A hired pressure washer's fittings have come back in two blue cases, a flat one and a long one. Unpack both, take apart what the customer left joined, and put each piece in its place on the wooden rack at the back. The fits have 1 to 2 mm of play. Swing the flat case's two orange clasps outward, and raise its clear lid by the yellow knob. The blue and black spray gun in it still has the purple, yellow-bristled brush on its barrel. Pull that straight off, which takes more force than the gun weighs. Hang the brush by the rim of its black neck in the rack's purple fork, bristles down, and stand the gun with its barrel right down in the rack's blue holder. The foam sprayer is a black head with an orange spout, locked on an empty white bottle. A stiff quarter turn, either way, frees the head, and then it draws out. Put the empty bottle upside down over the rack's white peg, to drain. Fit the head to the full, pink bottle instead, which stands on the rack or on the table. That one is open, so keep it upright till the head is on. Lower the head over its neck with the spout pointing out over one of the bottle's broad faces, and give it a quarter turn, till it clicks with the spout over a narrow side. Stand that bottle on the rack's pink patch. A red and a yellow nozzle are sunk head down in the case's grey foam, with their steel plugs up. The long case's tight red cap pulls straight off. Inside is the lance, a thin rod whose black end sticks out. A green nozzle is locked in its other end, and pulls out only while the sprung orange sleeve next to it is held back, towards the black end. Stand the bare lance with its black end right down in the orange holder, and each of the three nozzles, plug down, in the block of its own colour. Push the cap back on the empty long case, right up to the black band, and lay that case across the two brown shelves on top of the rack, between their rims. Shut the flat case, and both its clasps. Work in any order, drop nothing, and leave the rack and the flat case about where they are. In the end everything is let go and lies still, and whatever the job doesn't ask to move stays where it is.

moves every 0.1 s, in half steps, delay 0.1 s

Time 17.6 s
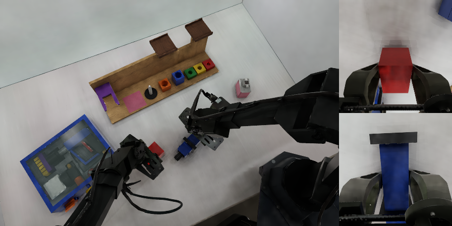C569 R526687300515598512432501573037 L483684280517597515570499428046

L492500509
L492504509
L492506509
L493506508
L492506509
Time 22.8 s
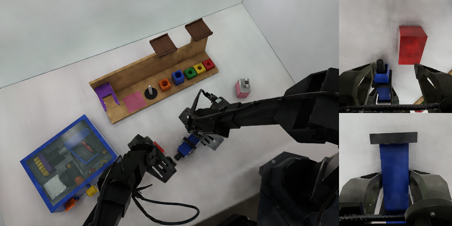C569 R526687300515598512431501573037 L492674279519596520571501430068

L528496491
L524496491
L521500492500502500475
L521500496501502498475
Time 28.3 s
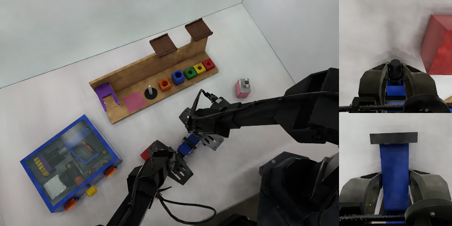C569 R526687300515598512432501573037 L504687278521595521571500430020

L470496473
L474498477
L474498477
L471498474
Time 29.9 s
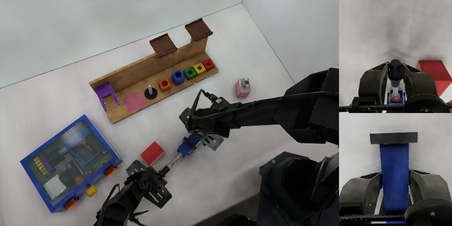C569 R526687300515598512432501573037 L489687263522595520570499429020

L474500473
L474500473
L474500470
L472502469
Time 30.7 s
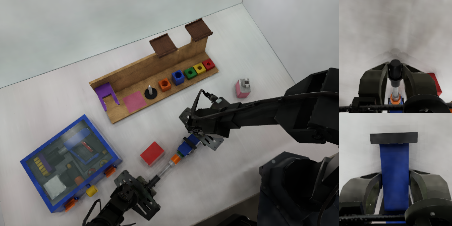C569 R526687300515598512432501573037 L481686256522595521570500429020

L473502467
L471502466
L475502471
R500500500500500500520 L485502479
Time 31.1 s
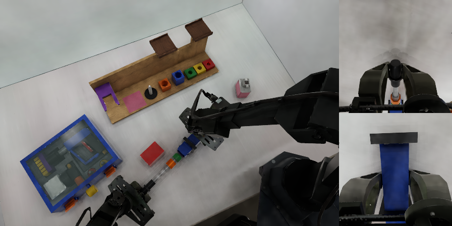C569 R526687300515598512432501573037 L477686252522595521570500429020

R500500500500500500520 L493504484
R499500502500500500517 L496502488
R495500504 L496502488
R495500504 L497504486
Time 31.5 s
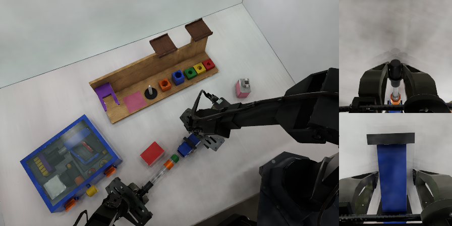C569 R527687300515598511432502573056 L476686251521595522571500429020

R495500504 L497502489
R495498504 L498502492
R493486500 L498502496
R491474499
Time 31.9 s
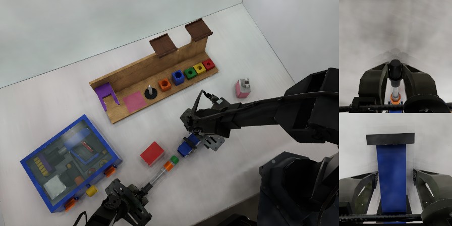C569 R527687300516598511432503573056 L475686250521595521571499429020

R489468498
R486462501
R484460500
R482462499
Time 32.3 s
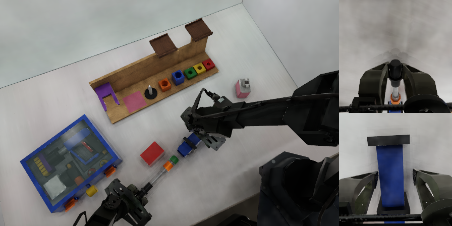C569 R527683299517598510433504574056 L475686250521595521571499430020

R484472500 L499488497
R487484499 L496478495
R487490502 L497468498
R487490502 L495474497
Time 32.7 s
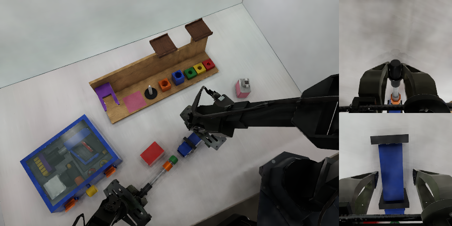C569 R527680299517598510433504574056 L475684249522595521572499431020

R483480501 L498484499
R477468500502500504500 L498494499
R477462500501504505500
R481470500501504505500
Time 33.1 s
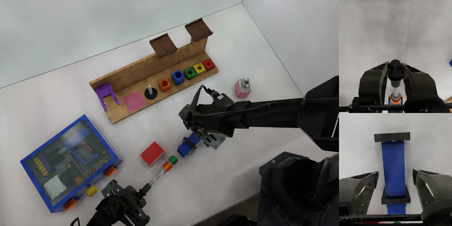C569 R525678299516598511434503575056 L475682249521595521571499430020

R482472503501504505500 L500492504
R479470504503504507500 L499484509502502497490
R476464505503504507500 L498480515503502495490
R475464503503504507500 L498478520503502495490
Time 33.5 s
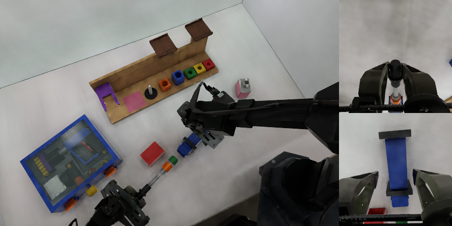C569 R523673299514598510436501576056 L475680249523595520571498430020

R475464503502506508500 L499474525505504496490
R478472501501504505500 L500480523505504496490
R478472501501504505500 L499478530505504496490
R476470502501504505500 L497476536505504496490
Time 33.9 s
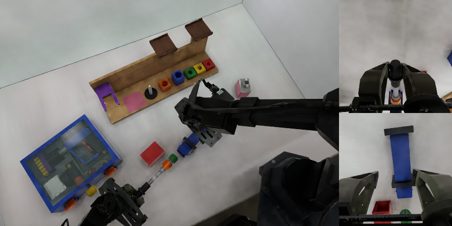C569 R521669300512599510438500578056 L474677250526595520570496429020

R474466505502504508500 L497474540505504496490
R475466503502504508500 L497472540504504498490
R474464505502504508500 L496472542504506498490
R472466504502504508500 L496470542507506497490
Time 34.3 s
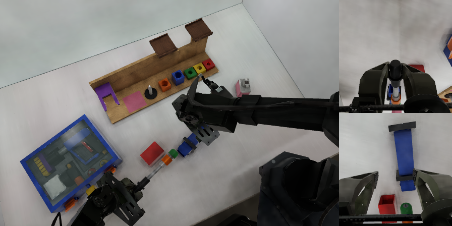C569 R518664300510599510440498580056 L474674254529594520568495427020

R477470503503502507500 L496474537507504497490
R475470503503502507500 L497476540505506499490
R474468505500504507500 L498476543504506500490
R474466505500504507500 L498476543503506499490
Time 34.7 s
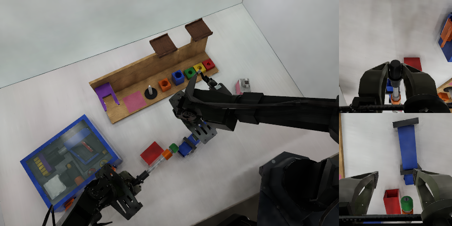C569 R515660300508599510442496581056 L474671259531593520565495424020

R474466505500504507500 L496478542503506499490
R474466505500504507500 L494478541503506499490
R474466505500504507500 L496480542503506499490
R474466505502504508500 L496480542503506499490
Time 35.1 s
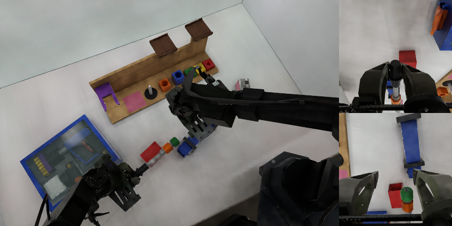C569 R512656301506599509444496583056 L473667264532593519562495422020

R474468505502504508500 L496482542502506501490
R472468504500504507500 L495480544503506502490
R471466506499504506500 L495480544502506504490
R472468504499504506500 L495478544502506504490
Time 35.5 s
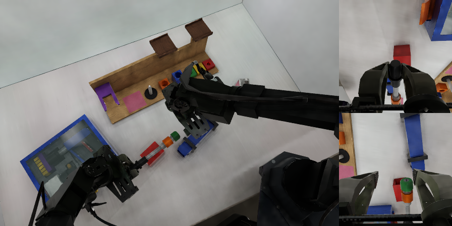C569 R508651301503600508447495584056 L472664270532593518559495419020

R471470506499504506500 L498478543503508502490
R473470507500504504500 L499478544503508502490
R474472505498506503500 L498480543503508502490
R475480503496506502492 L498478543502506504490
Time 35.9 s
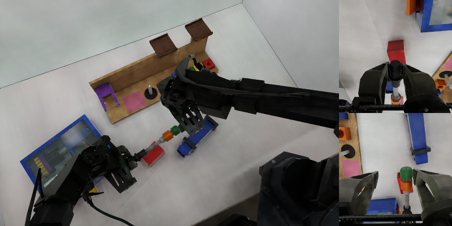C569 R505647302501600507449494586056 L472662274532593516556496417020

R477486503495506501492 L499480541502506504490
R479490504494506499495 L500478539502506504490
R481490505494508499500 L502480536503506502490
R483492506494506499500 L501482533503506502490
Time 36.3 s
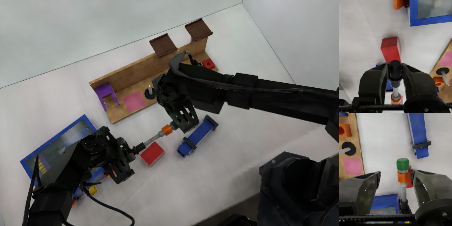C569 R502645302501600503451498587049 L471660279530594515554496416020

R484492507496506500500 L501482533503506502490
R487492506496506500500 L502482532503506502490
R489494507496506500500 L503484530503504502490
R489494507496506500500 L503484530505504503490
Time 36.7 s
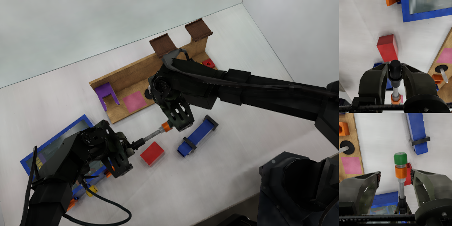C569 R500644302502600500453501589049 L470658282530594514551496414020

R491496507 L505484526503504502490
R494496506 L506484525503504502490
R494496506 L506486525503504502490
R496496507 L506486525503504502490
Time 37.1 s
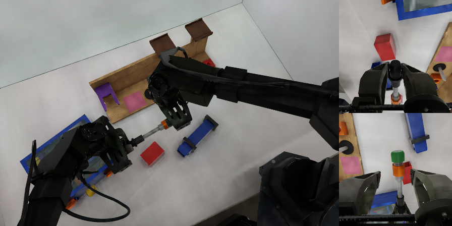C569 R499644302503600498455503589049 L470657284529595513550497414020

R496496507 L506486525503504502490
R496496507 L506484525503504502490
R497498505 L507484523505504503490
L506484525505504503490
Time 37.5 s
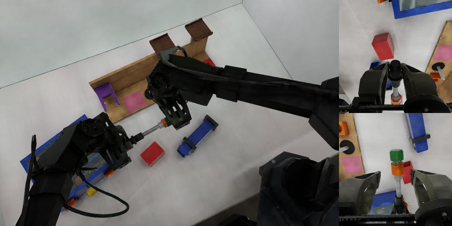C569 R498643303503600498455503589049 L469656285528595513549497413020

L506484525503504502490
L506486525503504502490
L506486525503504502490
L507486520
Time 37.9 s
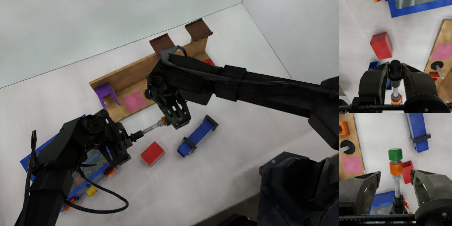C569 R498643303503600498455503589049 L469655287527595512548498412020

L509486520
L507488516
L509490517
L509490517
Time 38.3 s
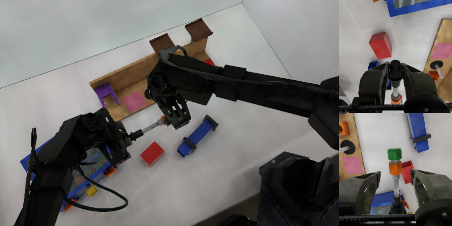C569 R498643303503600498456503590049 L469654287527596512548498412020

L509488517
L506492513
L505494508
hold
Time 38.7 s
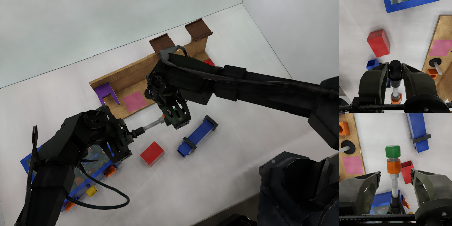C569 R498643303503600498456503590049 L470653289527595514547499412020

hold
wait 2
R499502502501500503500
R502508504500502504500
R502520501
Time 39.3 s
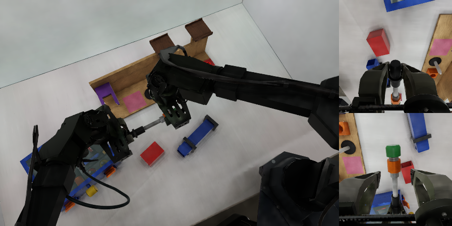C569 R498644303502600499456502590049 L470653289527595514547500412020

R505532499
R505536496
R506534494
R506530494
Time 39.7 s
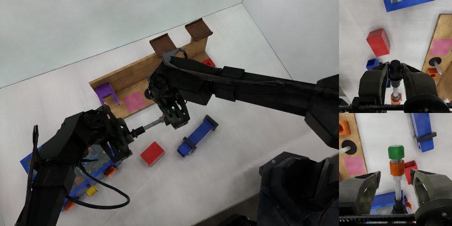C569 R497647304500600499457501590049 L470653289527595514547500412020

R506520494
R507520492
R507522492
R507524492
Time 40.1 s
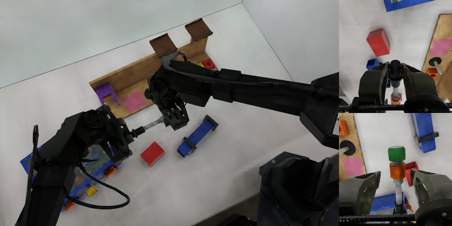C569 R497650304500600499457501590049 L470653289527595514547500412020

R506524494
R507520492
R507512492
R507508492
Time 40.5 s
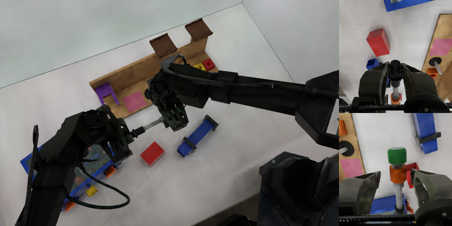C569 R497653304500600499457501590049 L470653289527595514547500412020

R507508492
R507508492
R507508492
R506504494
R504502498
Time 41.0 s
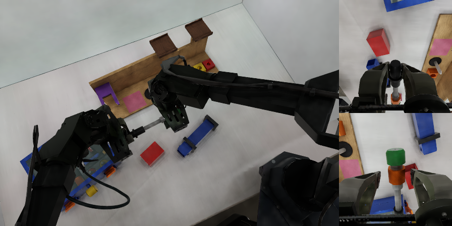C569 R498653304500600498457501590049 L470653289527595514547500412020

hold
hold
hold
hold
R500500500500498500460
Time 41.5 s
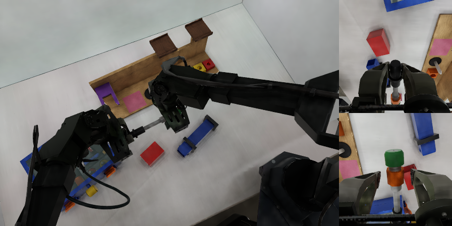C569 R498654304501600498457502590049 L470653289527595514547500412020

R500500500500498500460
R500500500500500500466
R500500500500500500476
R500500500500500500476
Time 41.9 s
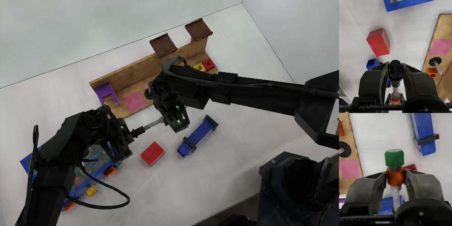C569 R498654304501600498456502590026 L470653289527595514547500412020

R500500500500500500476
L500500500499500502524
L499500502499500502524
L498502499500500500519
hold
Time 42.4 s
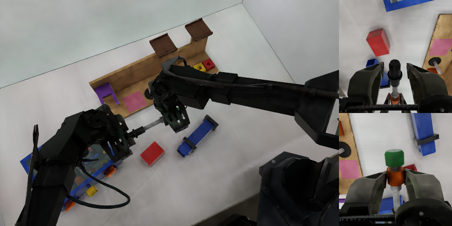C569 R498654304501600498456502590026 L470653290526595514547500412041

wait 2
L499504497
L488498493
L480492486
L473488484
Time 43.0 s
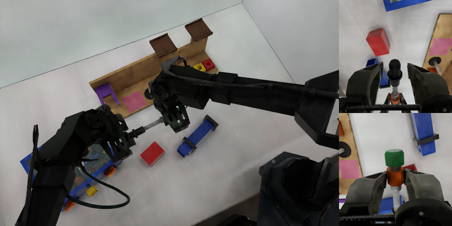C569 R498654304501600498456502590026 L470653289527595514547500412042

L466482482
L466480482
L469482482
R498498511508488507490 L479486485
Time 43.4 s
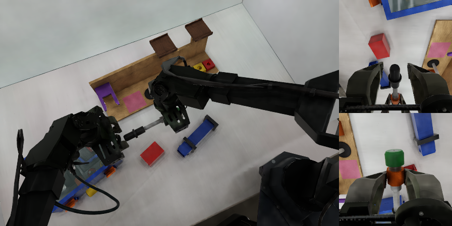C569 R498654304501600498456502590026 L465651287527595513547500411042

R498496520517476515490 L486490492
R495488527525470520490 L493494496511510509500
R494480534527470521490 L491494499521518515500
R494480534527468521490 L493492503527524521500
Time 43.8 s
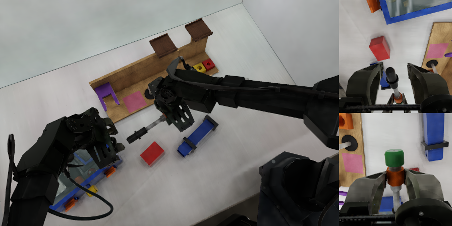C569 R498655306493600507444491582026 L463650286525596516544503410042

R493480535529468522490 L498494503529526522500
R493480535530468520490 L502494504529528522506
R493480535531468518490 L501494505529526522506
R495480536532468517490 L503494507528526524500
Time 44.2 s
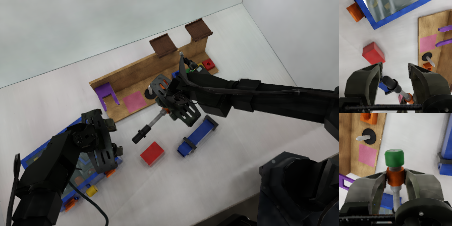C569 R497653311480596520430472566026 L462649287516594529528524407046

R494478538532468517490 L504498509527528525500
R494478538533468515490 L506498510525530524500
R493478535534470513490 L507498511525530524500
R492476537536470514490 L507498511525530524500
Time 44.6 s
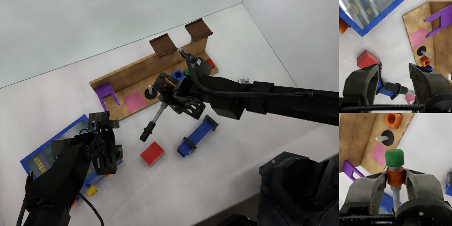C569 R497652317467589531422456544026 L463649289510590542508541409048

R492476537537470513490 L508498514525530524500
R495482527524480510490 L505498508516520516500
R494480526525480508490 L507498509516520516500
R494480529530476509490 L510500511520524521500
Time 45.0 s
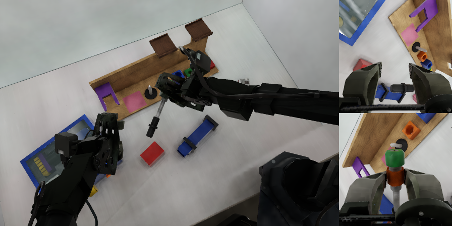C569 R496650323457581540419446522026 L464649291506585552489552415048

R493480524524482507490 L510498511516518516500
R494480526524482507490 L510498511516520516500
R493480528531478507490 L511500513518524520500
R493482524524484507490 L508502510514518515500
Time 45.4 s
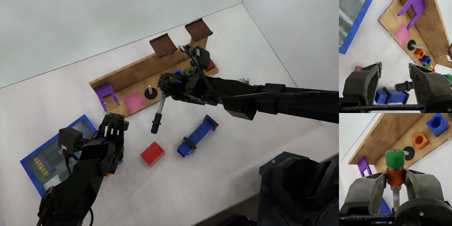C569 R495648327450573546419442504026 L466649294504580559473558423048

R495484525525484505490 L512504512515520518500
R495488527530478504490 L512510512516524524500
R494492522523484504490 L511510509512520519500
R497494524526484504490 L514510511512520519500
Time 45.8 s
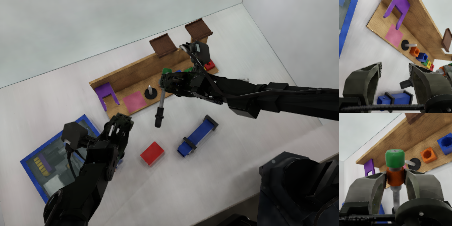C569 R495645331442564551421441485026 L467648296504574567459562433048

R495492527530480504490 L514512515516524524500
R493492531536476505490 L517512519521528527500
R496490535539476505490 L520510521521528527500
R495490532539476505490 L520510521521528527500
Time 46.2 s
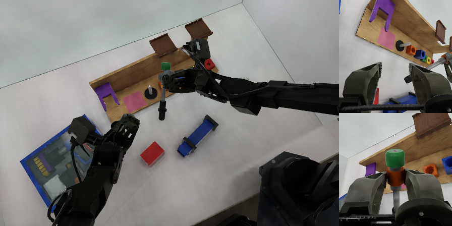C569 R494644336435553554425445464026 L469649300504567574442562447048

R494492529539478505490 L522510522523528528500
R494492529541478506490 L522512522523528528500
R495494527541480506490 L522512522523528528500
R495494527541480506490 L522510522523526528500
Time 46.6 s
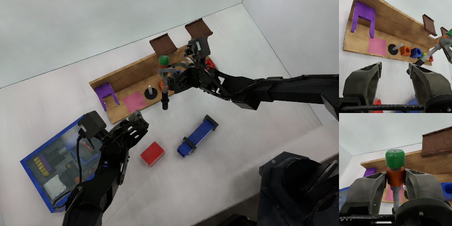C569 R493643341426538555433456441026 L473650304507556582425558467048

R496494526541480506490 L523510523525526529500
R496494519526488506490 L518506513517518519500
R495488520528488507490 L516506516518516517500
R492488521534486509490 L520504521522520522500
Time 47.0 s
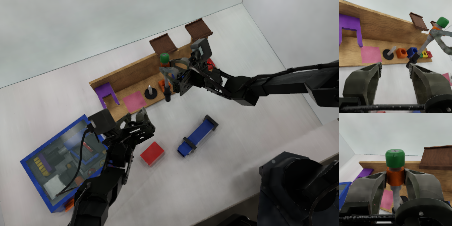C569 R494644344420527554440469426026 L476652308511547587414549484048

R493488519527490509490 L517502519518516517500
R494488522527492509490 L517498522520516517500
R491490518532488510490 L519496523524516519500
R492490516527490509490 L517496522521514515500
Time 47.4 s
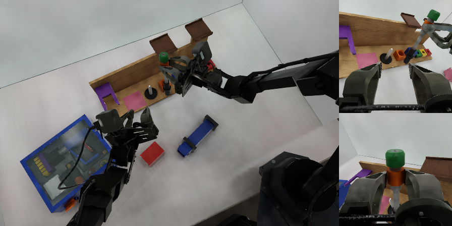C569 R493644345415516551447481417026 L478653311515540591409540497048

R499492518526492511490 L515496521521514515500
R495492516529492510490 L517496522523514516500
R496494514529492510490 L514494523523512516500
R497492512520496510490 L511494516514508511500
